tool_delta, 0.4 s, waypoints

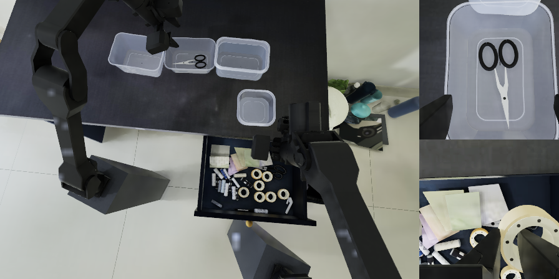R 205 577 101, 9 97 24, 99 -6 -13, 9. L -100 531 437, 48 88 3, -3 6 -100, 63. Camera 675, 0 98 22, 100 0 0

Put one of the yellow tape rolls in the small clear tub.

R613451531501500500491 L500500500500500500501
